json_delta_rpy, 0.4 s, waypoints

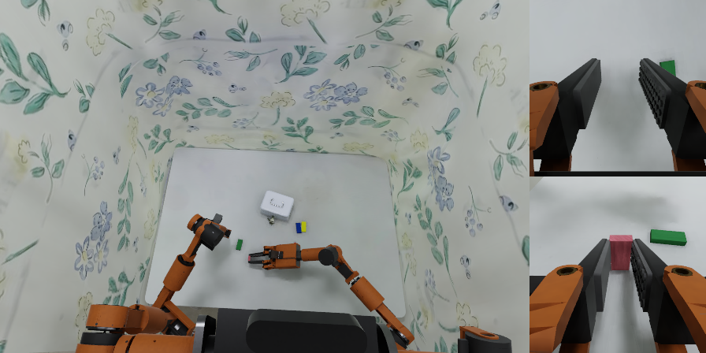R 325 116 37, 0 87 -49, 100 0 0, 17. L 413 243 83, 23 -10 -97, -30 -95 2, 33. Camera 38 51 1327, 45 3 -89, 6 -100 0

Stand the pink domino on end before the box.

{"right": {"position": {"x": -1.6, "y": -2.1, "z": -3.9}, "rotation": {"roll": -0.5, "pitch": -0.1, "yaw": 0.6}, "grip": 0.13}, "left": {"position": {"x": -0.3, "y": -0.1, "z": -0.2}, "rotation": {"roll": 0.0, "pitch": 0.0, "yaw": -0.1}, "grip": 0.48}}
